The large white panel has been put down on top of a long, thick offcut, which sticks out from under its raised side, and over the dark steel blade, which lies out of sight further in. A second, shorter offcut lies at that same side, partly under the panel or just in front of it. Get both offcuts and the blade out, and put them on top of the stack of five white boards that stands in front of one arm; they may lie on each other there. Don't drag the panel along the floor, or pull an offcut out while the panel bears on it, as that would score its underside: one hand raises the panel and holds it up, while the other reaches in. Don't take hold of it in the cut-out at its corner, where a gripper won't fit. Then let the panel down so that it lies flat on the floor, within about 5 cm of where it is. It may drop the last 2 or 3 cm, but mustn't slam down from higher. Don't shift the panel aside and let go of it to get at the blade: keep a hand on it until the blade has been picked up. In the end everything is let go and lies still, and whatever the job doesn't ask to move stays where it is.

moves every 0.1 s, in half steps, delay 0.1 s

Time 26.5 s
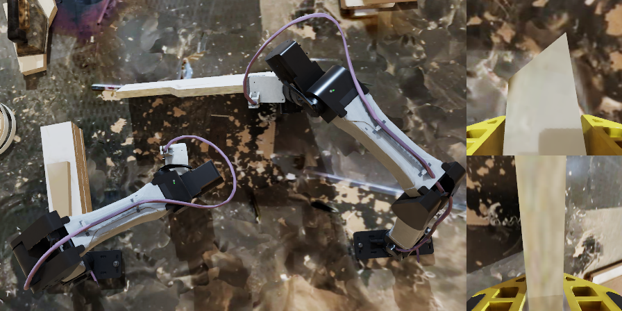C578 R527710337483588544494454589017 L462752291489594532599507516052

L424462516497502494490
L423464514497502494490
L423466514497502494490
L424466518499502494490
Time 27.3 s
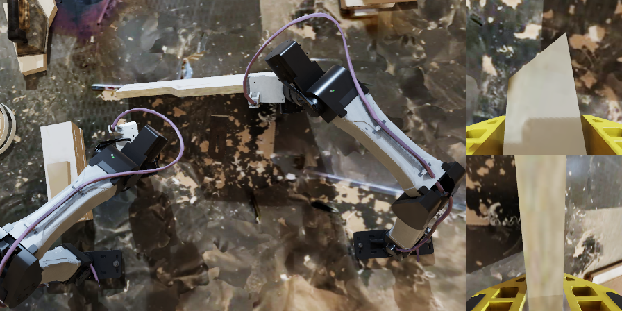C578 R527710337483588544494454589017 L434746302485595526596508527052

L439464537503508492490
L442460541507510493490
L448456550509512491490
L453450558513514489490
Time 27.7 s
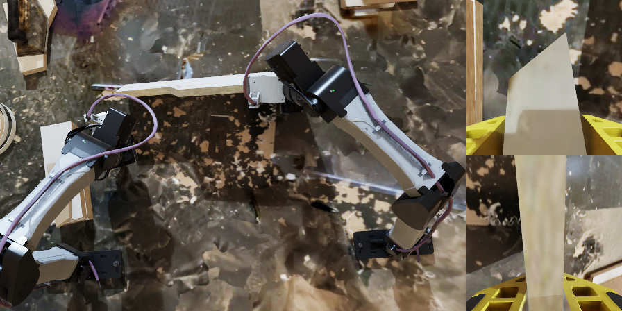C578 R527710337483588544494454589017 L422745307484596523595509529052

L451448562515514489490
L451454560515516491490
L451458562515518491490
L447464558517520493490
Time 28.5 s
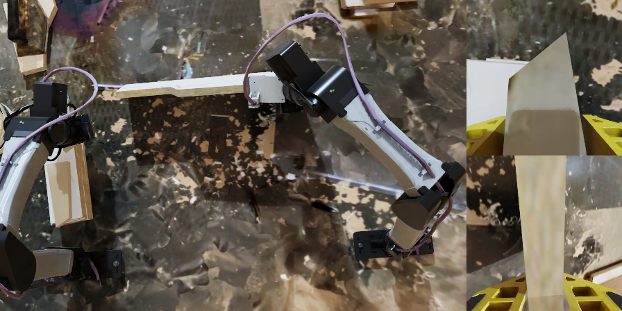C578 R527710337483588544494454589017 L397740319488596527596504527052

L458486498519520494490
L469486489518520496490
L490474501522518496490
L499478508522516496490
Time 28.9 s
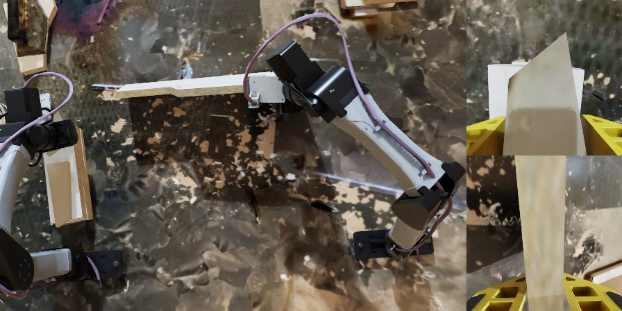C578 R527710337483588544494454589017 L389743315491596527597503524052

L505484510522514496490
L503490508520512498490
L501490506520510498490
L503484510520508498490
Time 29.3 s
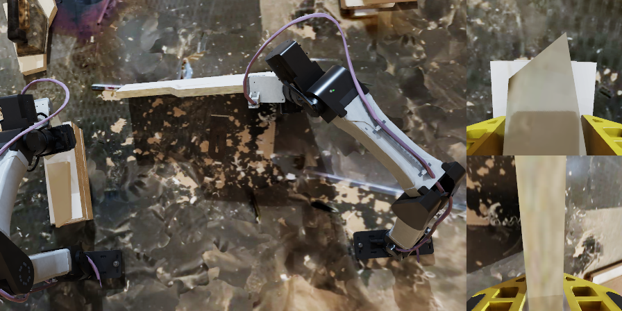C578 R527710337483588544494454589017 L388745314492595530598501521052

L501488506518508498490
L502492504514508499490
L502496500514506499490
L504496498512506499490
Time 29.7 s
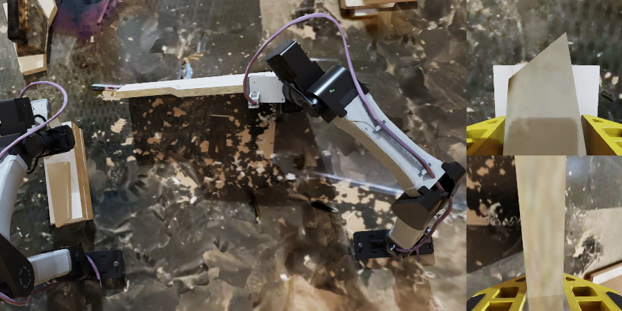C578 R527710337483588544494454589017 L387745315493594533598501520052

L506494497510506499490
L506494497506506499490
L506494497506506499490
L506494497506506499490
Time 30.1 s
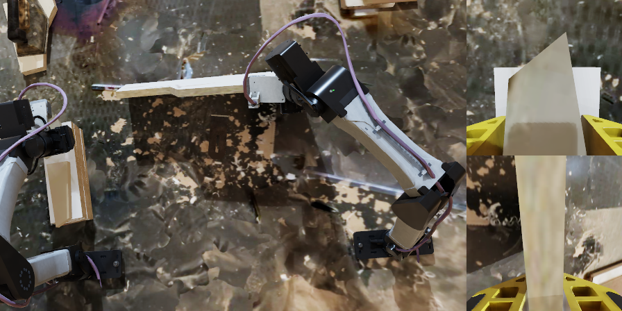C578 R527710337483588544494454589017 L387746315493594534598500520052

L508494497506504499490
L506494497504504498490
L506494497
L506494499
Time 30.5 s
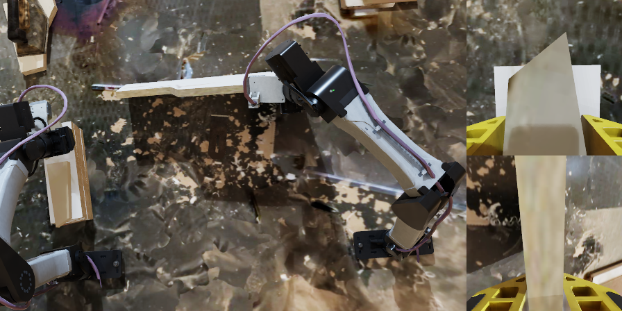C578 R527710337483588544494454589017 L387746315493593536598500518052

L504494500
L504494502
L502494504
L502494504
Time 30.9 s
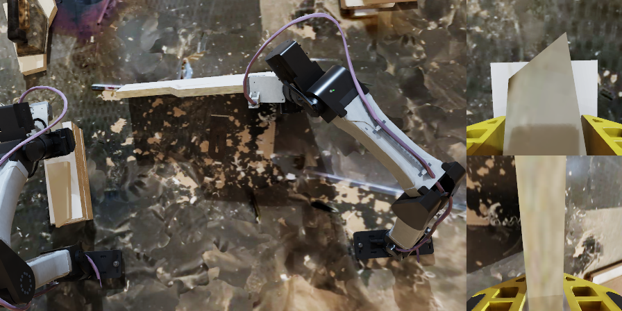C578 R527710337483588544494454589017 L387746314494593535598499518052

L500494504
L499494506
L499494506
L499494506
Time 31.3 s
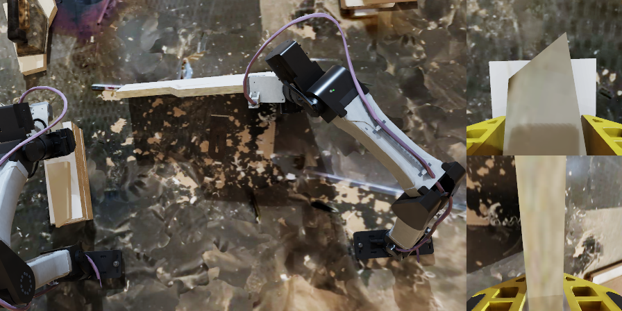C578 R527710337483588544494454589017 L388745314494593535598499517052

L499494506
L499494506
L499496506
L498496506
L498496506
L499496506
L499496506
L498496506
L498496506
L498496506
L500496504502500500522
L500498504502500500522
L500498502502500500519
hold
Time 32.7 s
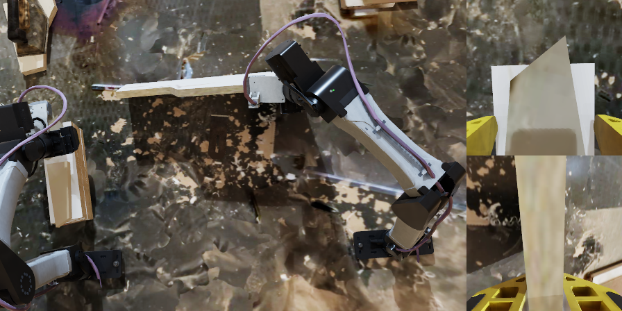C578 R527710337483588544494454589017 L387745315494593537598499517073

hold
hold
L500488496504500500500
L500474496508500501500
L535442493508502501507
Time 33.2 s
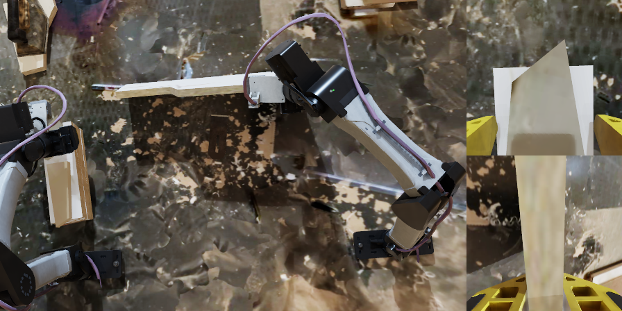C578 R527710337483588544494454589017 L387743315494592539598499517073

L571420488504502500507
L594438484500504498500
L592468478
L577504466490494499500
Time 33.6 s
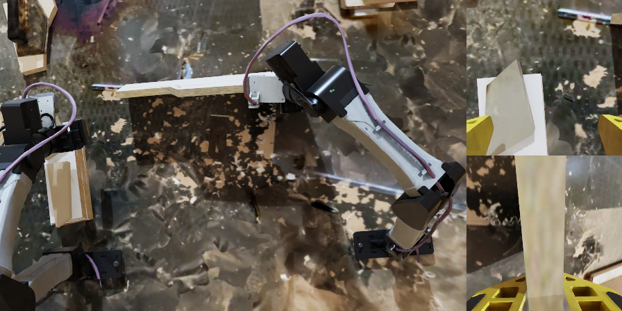C578 R527710337483588544494454589017 L403730316498588547599497510080

L571522468488494501500
L572524474494494501500
L570526478496494502500
L568534478498494504500
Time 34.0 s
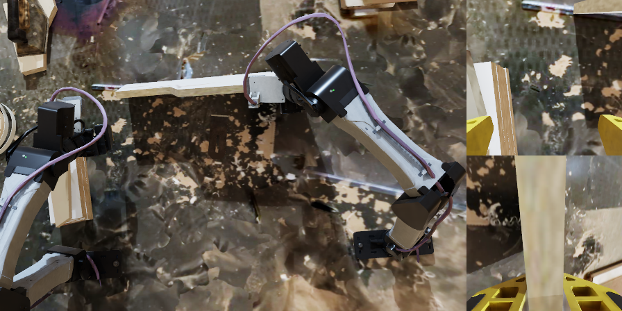C578 R527710337483588544494454589017 L417730314501589546600496507080

L566542479500496504500
L566546483500496504500
L565550487502496504500
L565552491504496504500
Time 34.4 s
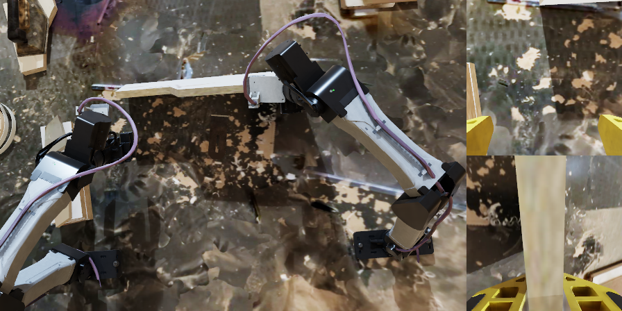C578 R527710337483588544494454589017 L431732311504587549600495502080

L565558491503496506500
L565558491503496506500
L565556493506498504500
L565554493506498504500
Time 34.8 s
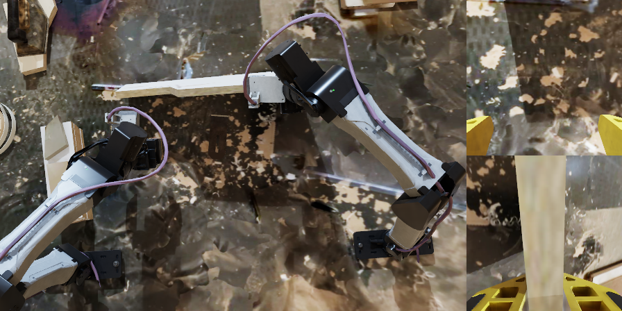C578 R527710337483588544494454589017 L446738309507585551600494497080

L565552493506498504500
L567552494506498504500
L567548496506498502500
L570540500506498502500
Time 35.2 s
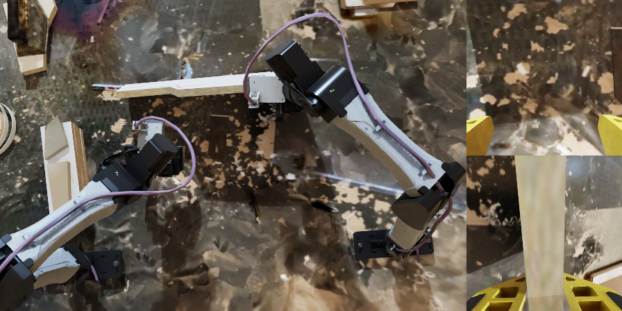C578 R527710337483588544494454589017 L457744306509585552600494493080

L576532506508498501500
L579526511508498499500
L579524517508496499500
L572522522506496501500
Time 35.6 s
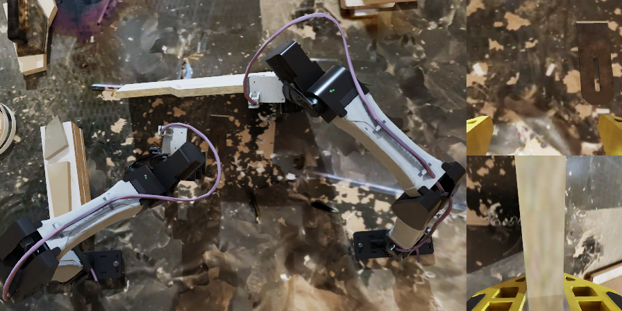C578 R527710337483588544494454589017 L472747306514583554599491489080

L566520526504496502500
L544520520504496504500
L531522519501496506500
L521524518501496508500
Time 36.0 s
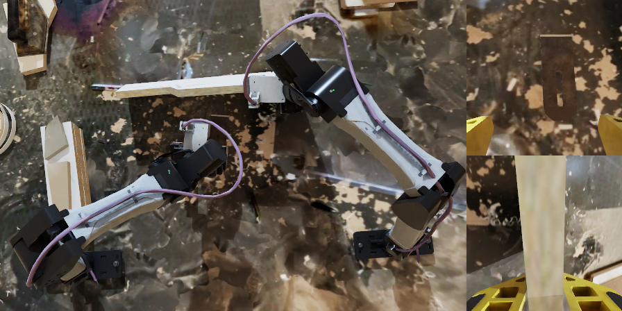C578 R527710337483588544494454589017 L483746310517581556598487488080

L518524520501498508500
L515526515499498510500
L509526513499498510500
L507528511499498512500
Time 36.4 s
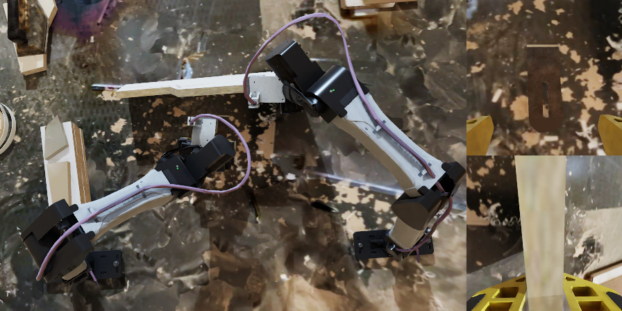C578 R527710337483588544494454589017 L488745313519580557598486488080

L501530506497498512500
L499532506497498514500
L499532506497498514500
L498534506497498514500
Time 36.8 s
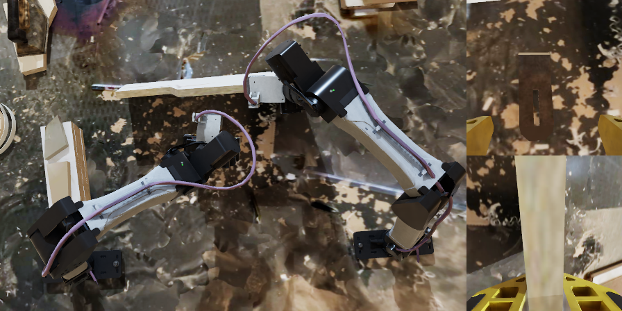C578 R527710337483588544494454589017 L490744315519580557598485488080

L492536501497498514500
L486536497497498514500
L486536497497498514500
L486536497497498514500
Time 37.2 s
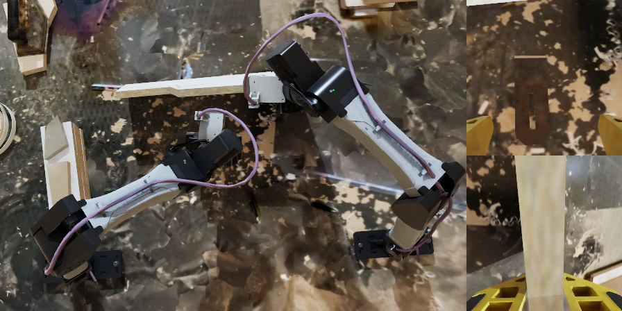C578 R527710337483588544494454589017 L491744316519580557598485488080

L484536497497498514500
L486532497497498514500
L490520497497500510500
L494508498
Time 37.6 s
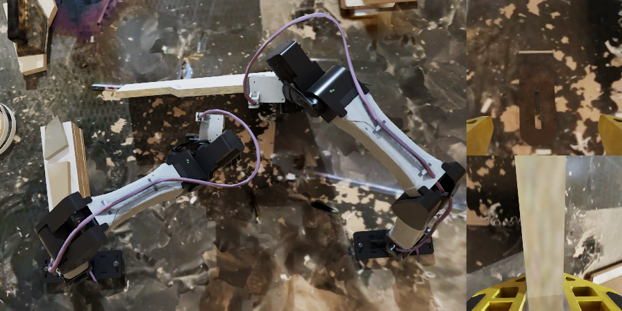C578 R527710337483588544494454589017 L489749315514582556599490489080

hold
hold
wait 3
L503524514498502504500
L506552527495502508500
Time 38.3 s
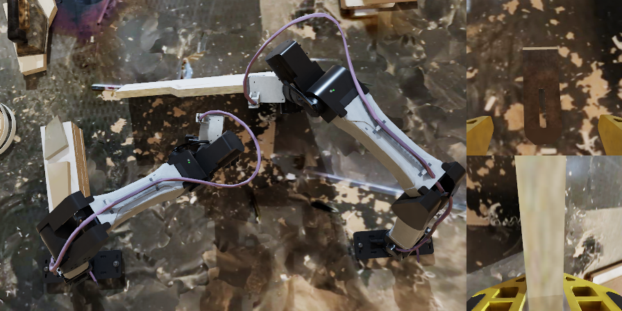C578 R527710337483588544494454589017 L490750316513582556599492488080

L504550524495502508500
L500562526493498507500
L499558532494496505500
L503550534496494502500
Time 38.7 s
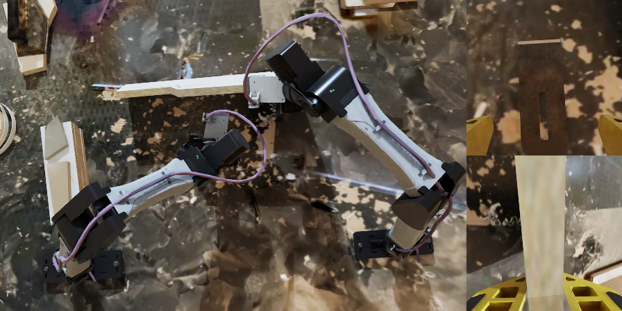C578 R527710337483588544494454589017 L490760319508585553599498488080

L502548528496494502500
L498534520
L502522520498496498500
L500516518
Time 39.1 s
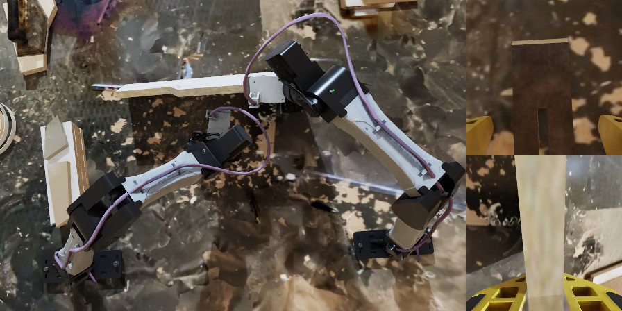C578 R527710337483588544494454589017 L490765320505586551599500489080

L501516514498496498500
L497520510
L497522508
L496522506496496500500
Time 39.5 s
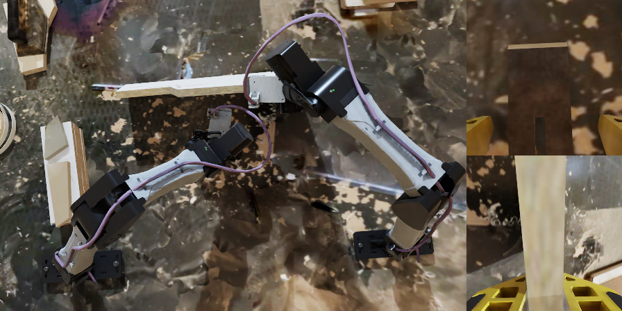C578 R527710337483588544494454589017 L491766322505586551599500490080

L496526506
L496524506496496502460
L492524503494496501460
L488526499494498501460
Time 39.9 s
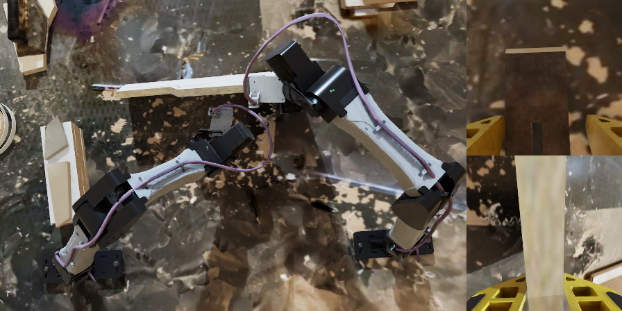C578 R527710337483588544494454589017 L492766323506585552599500490047

L486526497494498501460
L486524497494498501460
L486524497494496501460
L482490472496498500490
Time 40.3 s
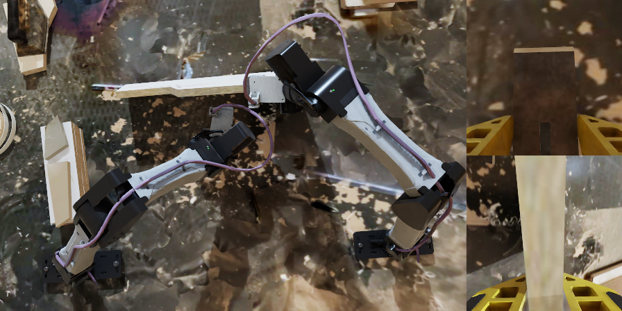C578 R527710337483588544494454589017 L492766323506585552599500490047

L476454448
L468448423
L468440409498498500490
L478436404502498496490
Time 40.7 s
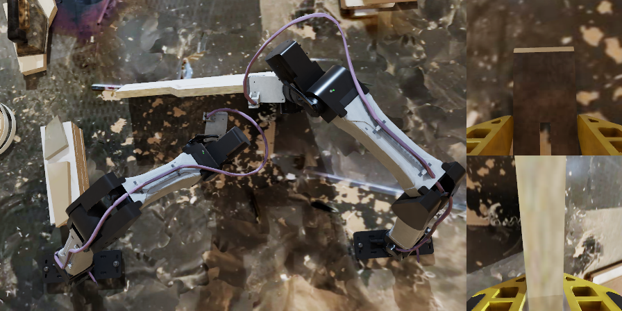C578 R527710337483588544494454589017 L486766314502587549600503491047

L477432414508496495490
L470430425511494493490
L464430433513492491490
L448430445513490491490
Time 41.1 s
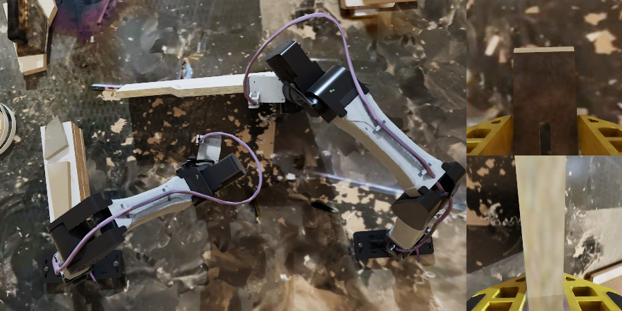C578 R527710337483588544494454589017 L480761298502588548599504490047

L440428455513490491490
L433428462513490493490
L428424478511492493490
L424426492511492493490
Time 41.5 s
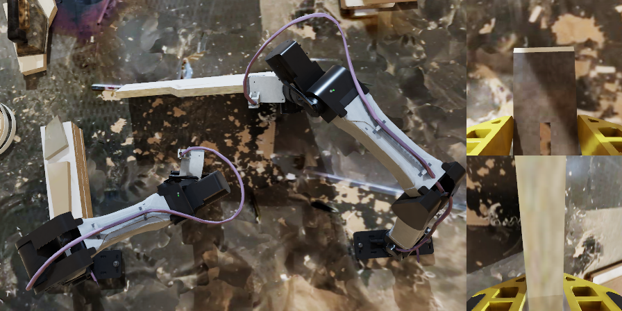C578 R527710337483588544494454589017 L470755292501587549600502494047

L420428499508494495490
L415432507506494495490
L415434511504494496490
L417438509
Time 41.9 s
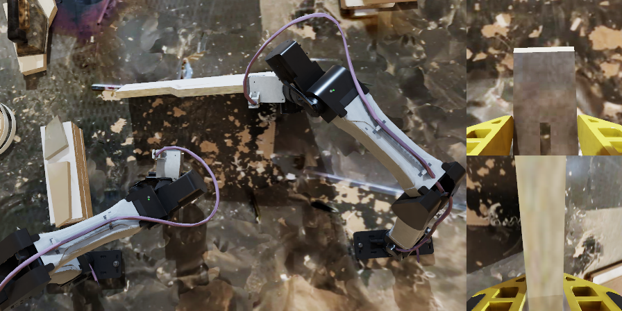C578 R527710337483588544494454589017 L458748293500586551600500499047

L419442503500498496490
L418448497
L418450495498500496490
L417454487498500496490
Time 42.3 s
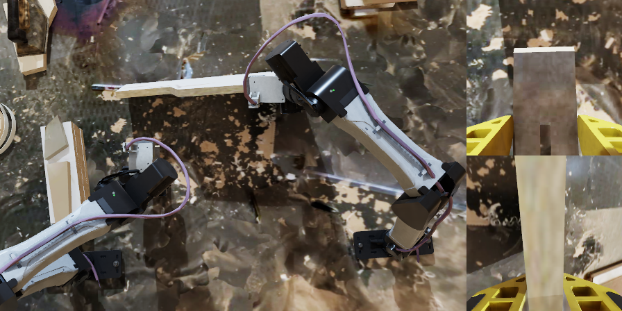C578 R527710337483588544494454589017 L445741295499586550600499504047

L417458481498500496490
L418462475498502498490
L418468471500502498490
L418472467502500500490
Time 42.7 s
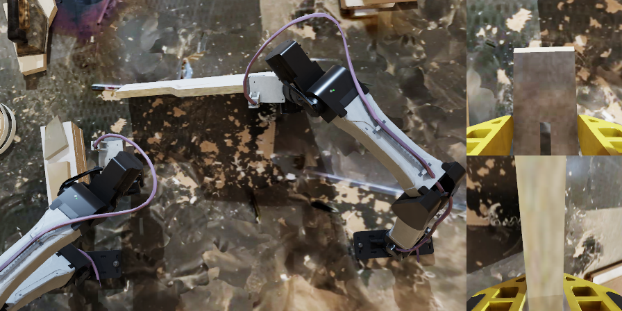C578 R527710337483588544494454589017 L431735294498587549600497509047

L419478465502500500490
L419480465502500500490
L418484467502502500490
L423486465504502502490
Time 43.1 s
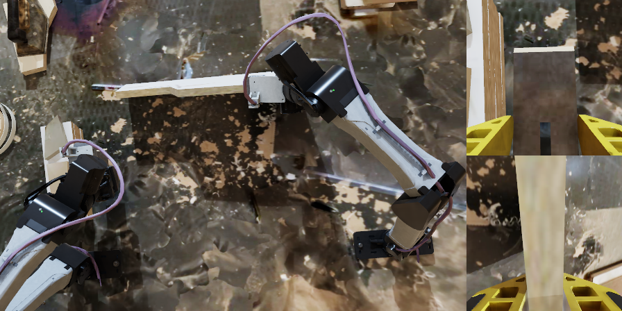C578 R527710337483588544494454589017 L416733290494587549599498516047

L424494468504506502490
L430498472504508502490
L438502477506508502490
L461498485506514501490
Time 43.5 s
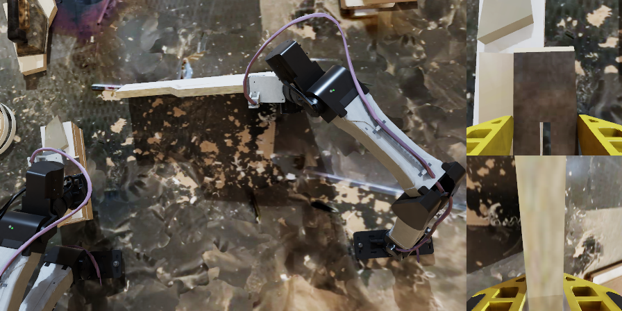C578 R527710337483588544494454589017 L400734285489588547597500523047

L477502492508516501490
L486504497510516501490
L490508501510514501490
L491500507514512501490
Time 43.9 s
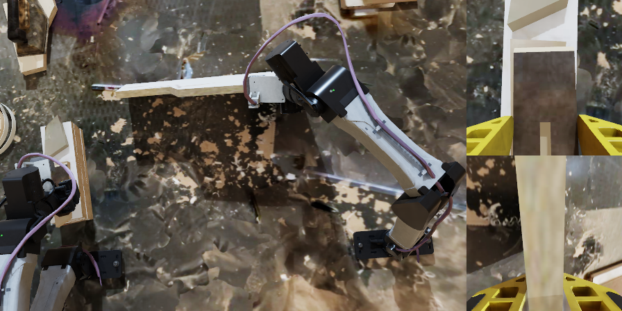C578 R527710337483588544494454589017 L395738281489589544598501522047

L493492513516510499490
L493490515518510500490
L497486518518510502490
L502490518518510502490
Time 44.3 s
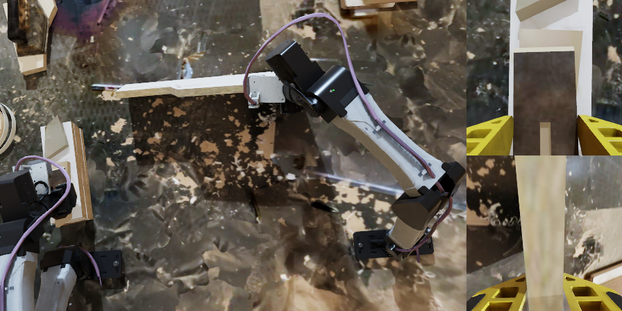C578 R527710337483588544494454589017 L392740281490589544598500521047

L505494516516510501490
L505500514516506501490
L505498510514506499490
L505496508512506499490
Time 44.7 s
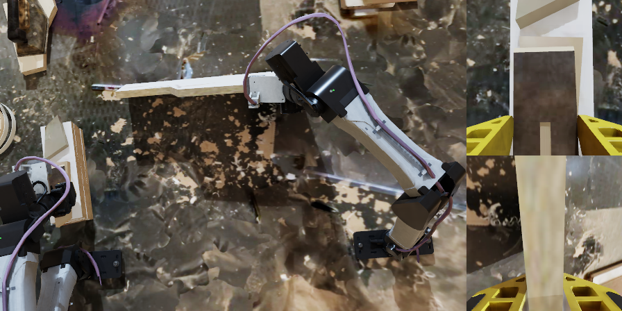C578 R527710337483588544494454589017 L392740283490587548598500520047

L506494504508506499490
L508494505508504499490
L508494505508504501490
L508494505508504501490
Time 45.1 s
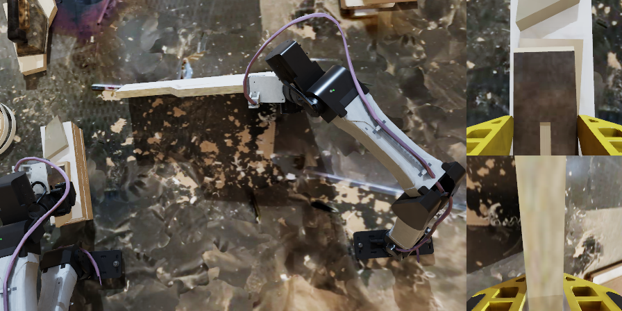C578 R527710337483588544494454589017 L392740283490587548598500519047

L506494502506504499490
L504494504506502499490
L504494504
L504494504
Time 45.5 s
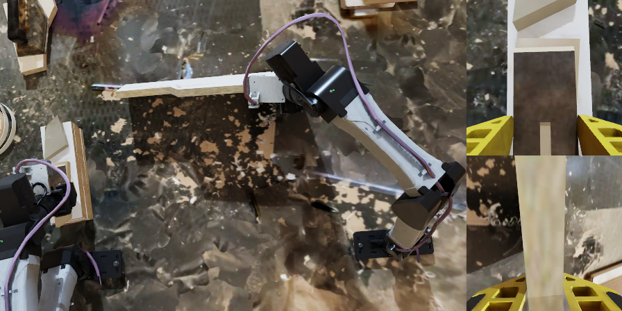C578 R527710337483588544494454589017 L393740282492586550598499518047

L500494504
L500496504
L500496504
L500496504
L498496504
L498496504
L500496504
L500496504
